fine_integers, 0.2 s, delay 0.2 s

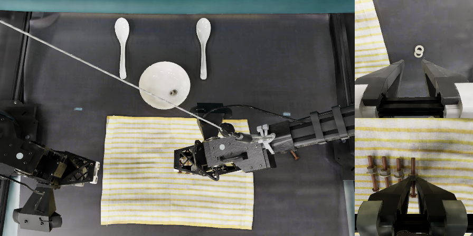R -60 -52 26, 4 3 -100, 1 -100 -3, 4. L -90 252 55, -2 -4 -100, 8 100 -4, 24. Camera -162 6 797, 27 1 -96, 2 -100 -1
-5960,-5232,2591,-31138,-72,-650,434,-8976,25203,5487,-1326,-31218,636,2409

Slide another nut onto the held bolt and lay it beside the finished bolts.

-6075,-5039,2263,-31386,350,-1027,0,-8917,26062,3539,-1992,-31271,39,2507
